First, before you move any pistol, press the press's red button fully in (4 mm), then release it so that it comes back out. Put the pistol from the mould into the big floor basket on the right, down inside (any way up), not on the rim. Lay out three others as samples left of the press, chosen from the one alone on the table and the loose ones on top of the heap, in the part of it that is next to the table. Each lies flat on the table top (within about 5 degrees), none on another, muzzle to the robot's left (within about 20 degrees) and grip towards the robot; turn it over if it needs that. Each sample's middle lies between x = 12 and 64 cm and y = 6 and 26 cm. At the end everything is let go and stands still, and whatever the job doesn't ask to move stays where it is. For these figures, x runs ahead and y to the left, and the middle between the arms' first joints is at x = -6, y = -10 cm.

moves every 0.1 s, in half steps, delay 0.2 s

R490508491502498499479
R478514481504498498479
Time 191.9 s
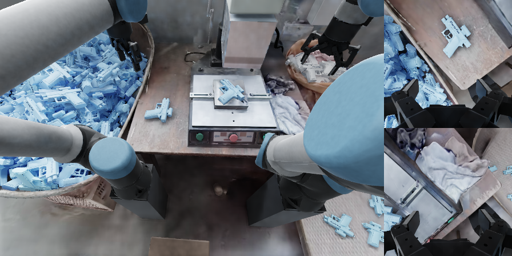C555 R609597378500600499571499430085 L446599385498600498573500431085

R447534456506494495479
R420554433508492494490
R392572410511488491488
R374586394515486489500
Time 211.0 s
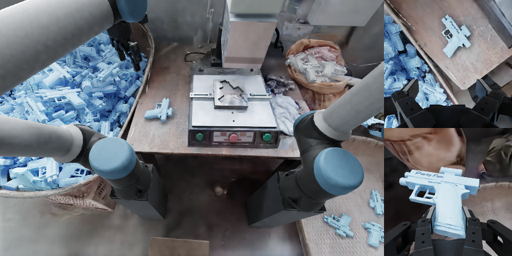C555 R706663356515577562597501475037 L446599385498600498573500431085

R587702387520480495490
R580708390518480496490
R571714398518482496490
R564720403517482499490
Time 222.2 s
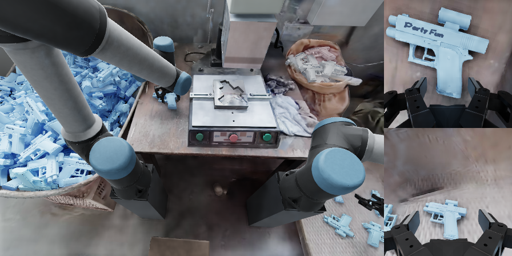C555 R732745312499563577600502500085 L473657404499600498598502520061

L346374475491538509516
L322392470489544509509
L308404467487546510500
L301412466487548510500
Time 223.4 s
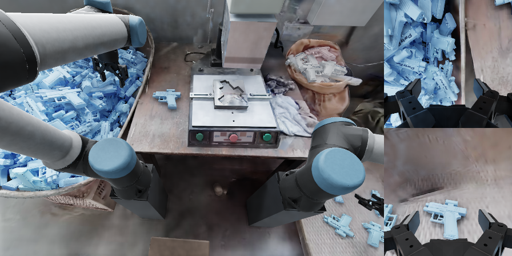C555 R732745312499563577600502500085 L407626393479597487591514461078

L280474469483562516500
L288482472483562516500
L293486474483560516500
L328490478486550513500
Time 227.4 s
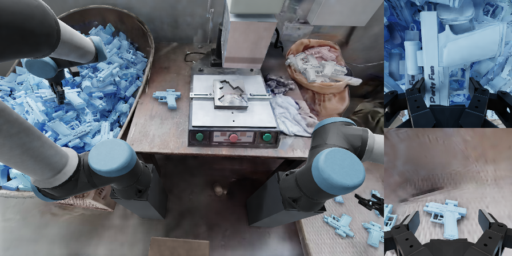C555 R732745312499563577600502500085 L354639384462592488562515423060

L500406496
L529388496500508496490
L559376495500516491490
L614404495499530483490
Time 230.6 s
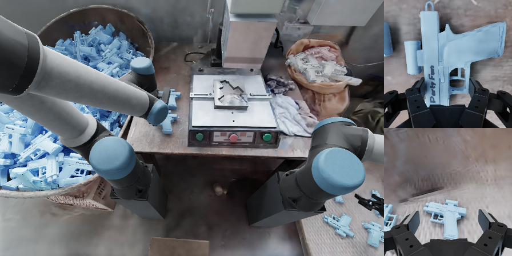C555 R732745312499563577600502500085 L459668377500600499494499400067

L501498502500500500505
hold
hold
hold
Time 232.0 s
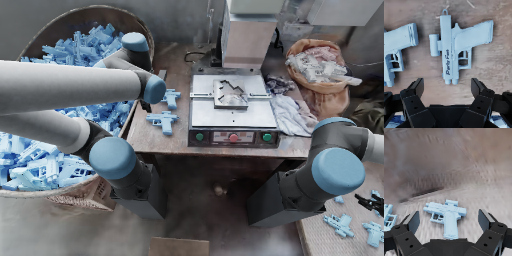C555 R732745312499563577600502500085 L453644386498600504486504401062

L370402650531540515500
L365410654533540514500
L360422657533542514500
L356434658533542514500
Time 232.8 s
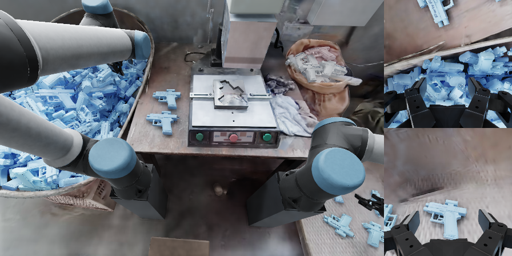C555 R732745312499563577600502500085 L422623422494595531453525415062

L341498659530538513500
L340508657530538513500
L344512651527536512500
L350516646527534512500
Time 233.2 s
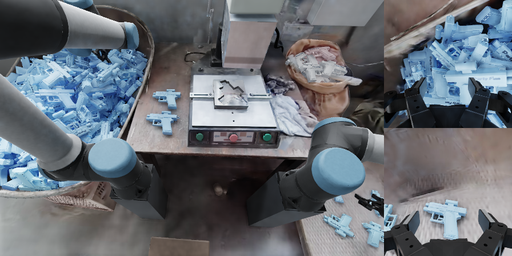C555 R732745312499563577600502500085 L401622444496589545437532429062

L376516619522528510500
L400514595517522508500
L434510562511516506500
L460508538508510503500
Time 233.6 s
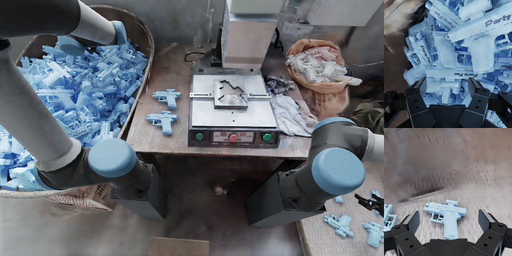C555 R732745312499563577600502500085 L387623458498585553428536440062

L478506519503506503500
L489504509
L494504505
L496504502
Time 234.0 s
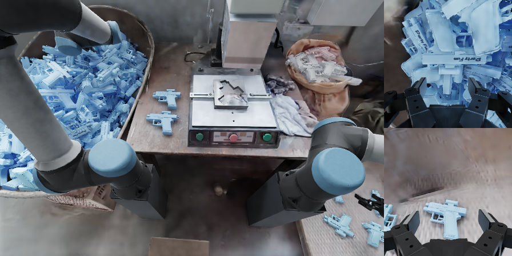C555 R732745312499563577600502500085 L383624462499583555425536444062

L496502502
hold
hold
hold
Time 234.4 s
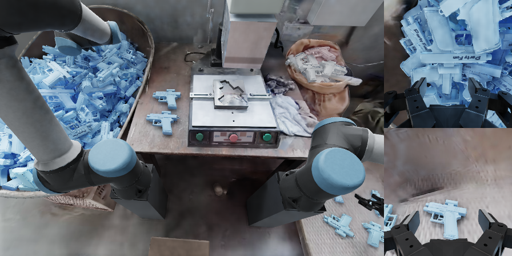C555 R732745312499563577600502500085 L382624462499583555425536444062

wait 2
L501514508
L500526515
L499556533499498498500
L500580548
L501584550
L500580548
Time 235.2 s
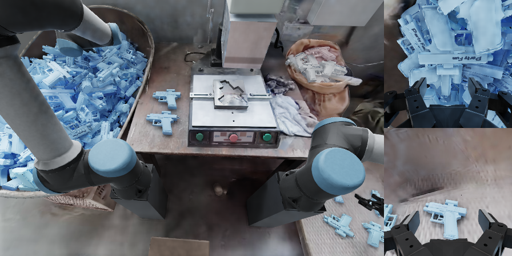C555 R732745312499563577600502500085 L382628465499583555425536444062

L502562539
L502548530
L502530519
L501518513
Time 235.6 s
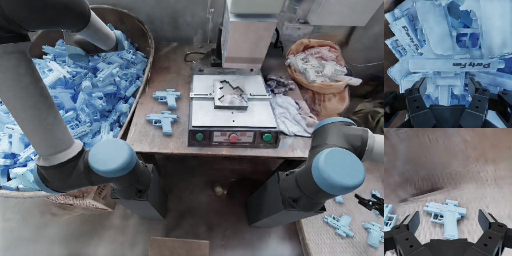C555 R732745312499563577600502500085 L381637470499584555426536444062

L501510508
L502504504
L502504504499500498460
L502502504499500498460
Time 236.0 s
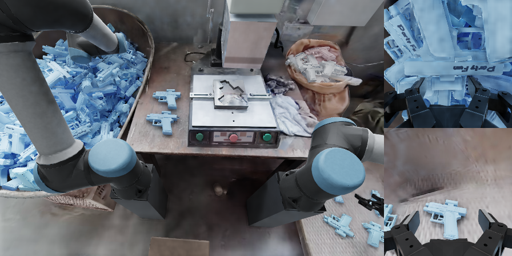C555 R732745312499563577600502500085 L381639472499584555426536444062

L503502501499500498460
hold
L502502499500500500460
L500502500500500500460
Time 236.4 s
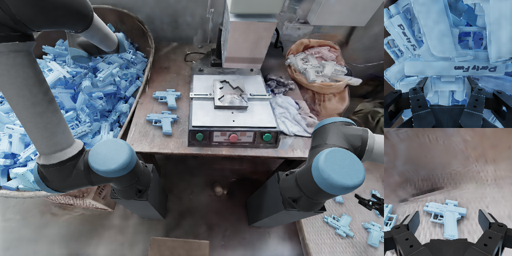C555 R732745312499563577600502500085 L382639472500584555426537443042

L500502500500500500460
L501486508500500500460
L502472519
L503446531
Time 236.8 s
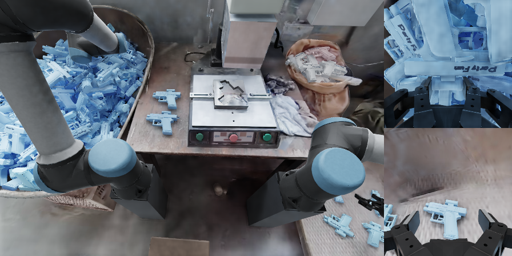C555 R732745312499563577600502500085 L382639472500584555426537443042

L504424544
L507394541
L510372533501502502490
L561386514490516507490
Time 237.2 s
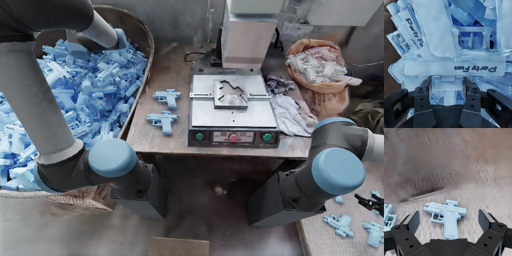C555 R732745312499563577600502500085 L382634476500584554426537443042

L613408498480530509490
L663444486469544514490
L696472478463554516490
L713492473460558518490
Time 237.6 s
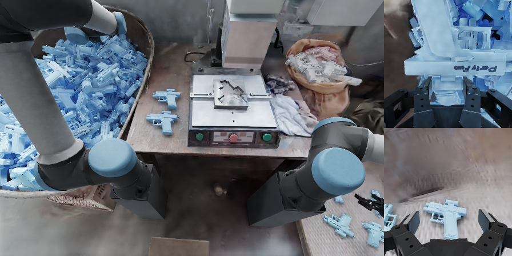C555 R732745312499563577600502500085 L394622477503588547420530449042

L721504471458560519490
L723518468458560519490
L723528468458560519490
L718546468462556517490
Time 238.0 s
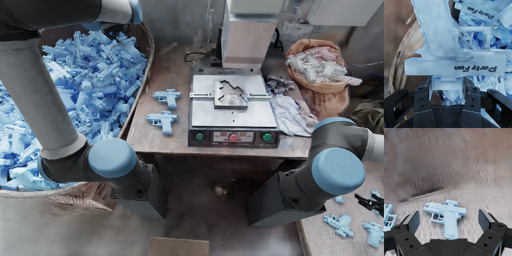C555 R732745312499563577600502500085 L417623475505595532409518463042

L713562471463554516490
L702590471467548515490
L694610473469542514490
L681630474473538512490
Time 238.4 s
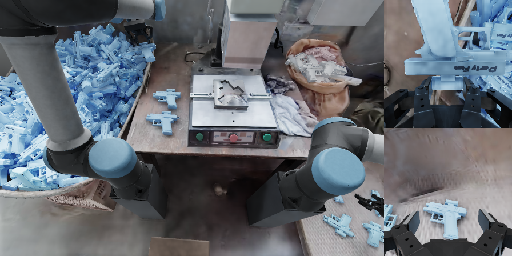C555 R732745312499563577600502500085 L443629471504599515402507484042

L670644474476534511490
L641650478480528509490
L613654483485522507490
L576644488491514504490
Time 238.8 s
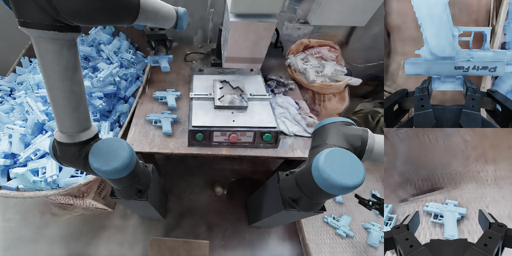C555 R732745312499563577600502500085 L466648468501600502400501500042

L544634491495508502490
L522606495
L509580496
L503552497
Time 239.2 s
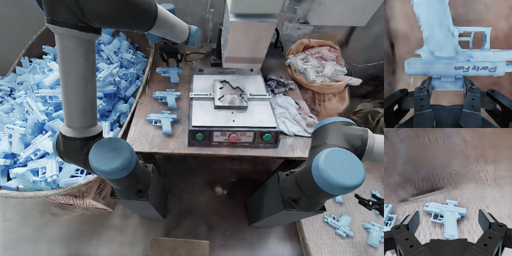C555 R732745312499563577600502500085 L473662467500600500400500504042

L501530497
L498516496
L498508496
L498506496498500501520
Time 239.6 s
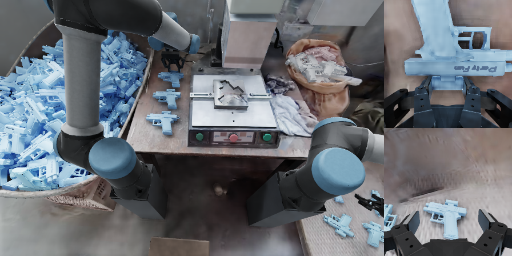C555 R732745312499563577600502500085 L474668467500600499400500505042

L498506496498500501520
L499506498498500501520
L499504498500500500520
L500502500500500500520
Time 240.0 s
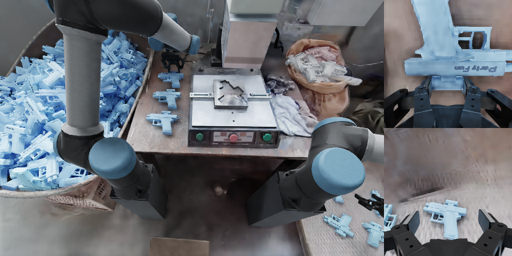C555 R732745312499563577600502500085 L474668467499600499400499505042

L500500500500500500507
hold
hold
L501484497500500500523
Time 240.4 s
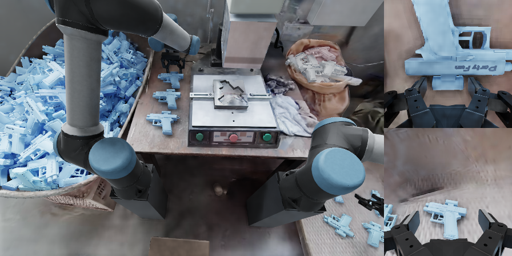C555 R732745312499563577600502500085 L474669467499600499400499505062

L499468494500500500523
L499424487500500500523
L498382481502500499523
L499342474502500499515
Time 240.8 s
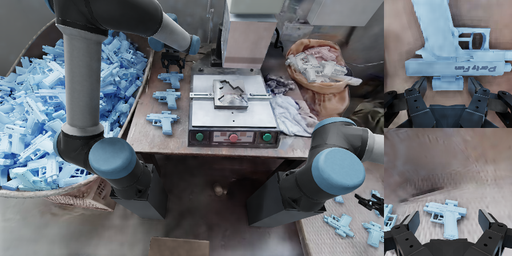C555 R732745312499563577600502500085 L474667466499600498400499505070

L500312471
L500300470
L500296470
L499328474
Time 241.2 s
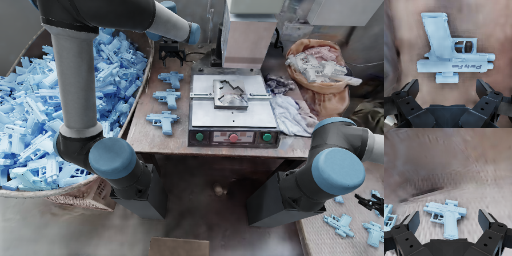C555 R732745312499563577600502500085 L473647462499600498400499505085

L499358478
L501402487
L501436493
L501460497
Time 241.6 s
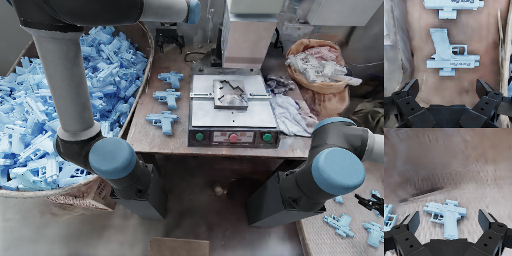C555 R732745312499563577600502500085 L473630459499600498400499505085

L502474499
L501484502
L501492502
hold
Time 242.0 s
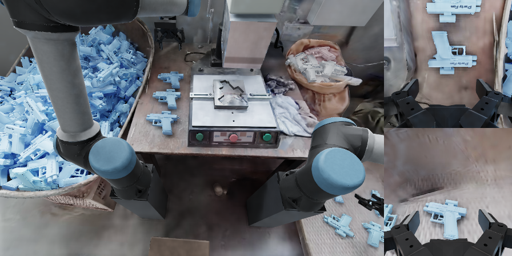C555 R732745312499563577600502500085 L473626459499600499400499505085

hold
L500504500
L500506500
L500506500
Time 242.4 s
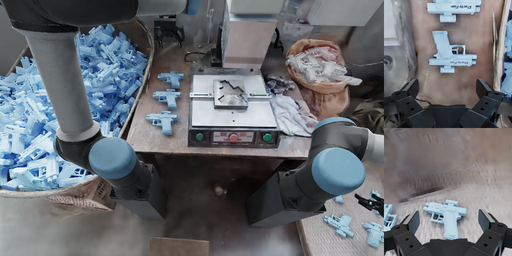C555 R732745312499563577600502500085 L473625459500600499400500505085

L500506500
L499506498
L499506498
L499506498
L499506498
L499504498
hold
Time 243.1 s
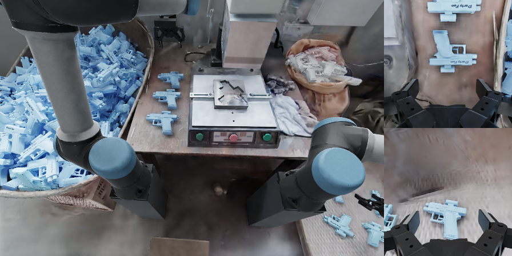C555 R732745312499563577600502500085 L474626459500600499400500505085

hold
hold
hold
hold
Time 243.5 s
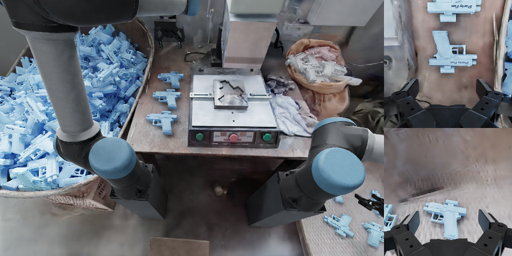C555 R732745312499563577600502500085 L473626459499600499400500505085

hold
hold
hold
hold
